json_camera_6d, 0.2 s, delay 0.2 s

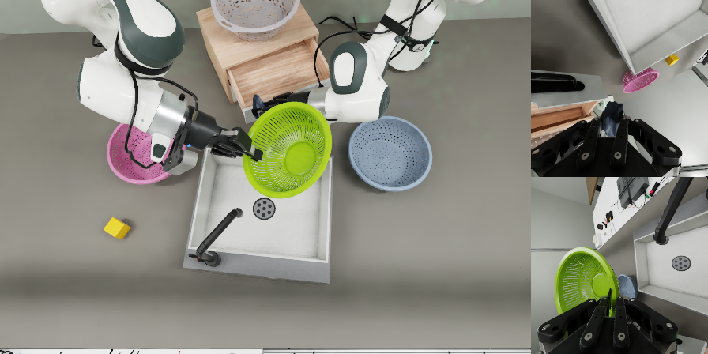R -22 -49 691, 83 33 45, -52 15 84, 11. L -19 -195 903, -82 -8 57, -48 65 -59, 30. Camera 1026, -4 -34 -94
{"right": {"position": [-0.022, -0.049, 0.691], "rotation": [-0.213, 0.931, -0.296, -0.518, 0.150, 0.842], "gripper": 0.011}, "left": {"position": [-0.019, -0.195, 0.903], "rotation": [0.325, 0.751, 0.574, -0.477, 0.655, -0.587], "gripper": 0.030}}

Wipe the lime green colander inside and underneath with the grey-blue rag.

{"right": {"position": [-0.025, -0.033, 0.752], "rotation": [-0.351, 0.873, -0.339, -0.713, -0.015, 0.701], "gripper": 0.000}, "left": {"position": [-0.015, -0.230, 0.925], "rotation": [0.482, 0.808, 0.338, -0.629, 0.588, -0.509], "gripper": 0.000}}
